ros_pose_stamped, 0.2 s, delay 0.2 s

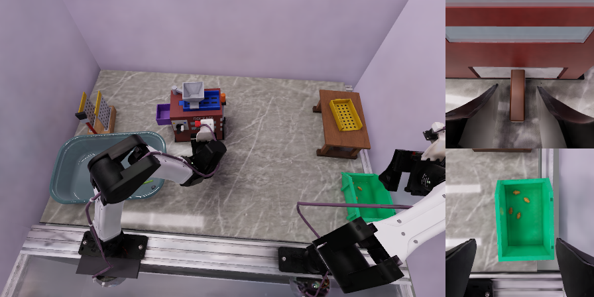R 191 -480 245, 70 0 -71, 0 -100 -1, 85. L 383 62 31, 93 14 -35, 15 -99 0, 38. Camera -104 -37 849, 49 3 -87, 7 -100 1
right_pose: {position: {x: 0.1911, y: -0.4804, z: 0.2451}, orientation: {x: -0.925, y: 0.002, z: -0.379, w: 0.003}}
right_gripper: {position: 0.0848}
left_pose: {position: {x: 0.3830, y: 0.0615, z: 0.0314}, orientation: {x: -0.818, y: -0.062, z: -0.570, w: 0.044}}
left_gripper: {position: 0.0377}

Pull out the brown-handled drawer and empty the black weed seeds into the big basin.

right_pose: {position: {x: 0.1911, y: -0.4803, z: 0.2451}, orientation: {x: -0.925, y: 0.001, z: -0.379, w: 0.003}}
right_gripper: {position: 0.0860}
left_pose: {position: {x: 0.3886, y: 0.0609, z: 0.0344}, orientation: {x: -0.815, y: -0.058, z: -0.575, w: 0.038}}
left_gripper: {position: 0.0378}
